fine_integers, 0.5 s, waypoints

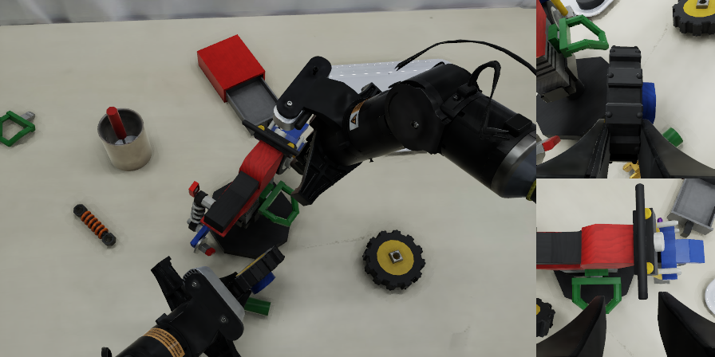R 314 -63 203, 32 35 -88, 82 -57 6, 34. L 176 32 96, 64 -53 -56, -75 -60 -28, 21. Camera -6 20 737, 47 -5 -88, -4 -100 4
31390,-6304,20272,-25517,-13606,-6855,3417,17574,3209,9629,22851,-13153,13878,2099

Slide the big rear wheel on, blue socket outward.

32312,-6948,19615,-25889,-13303,-7017,3372,17620,4254,9191,24224,-9184,12544,0
